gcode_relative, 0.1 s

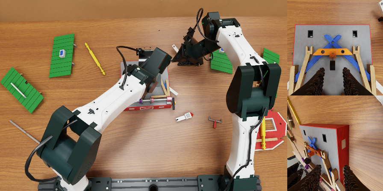R 469 -111 94, -3 68 -74, -5 -74 -67, 31. L 399 20 115, 52 0 -85, 2 -100 1, 27. Camera 67 33 789, 35 0 -94, -2 -100 0

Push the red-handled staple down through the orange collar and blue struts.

T1 G91 G1 X-9.4 Y-8.1 Z-0.5 A-2.5 B0.6 C-0.6 S30.2
T2 G91 G1 X-6.2 Y-3.8 Z1.9 A0.2 B-1.3 C-1.7 S27.8
